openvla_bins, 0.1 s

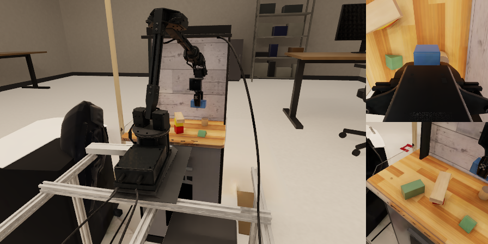R 64 -80 878, 2 94 33, 27 -32 91, 28. Camera 341, -1 -94 -35

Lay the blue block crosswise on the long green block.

117 128 123 129 133 129 83
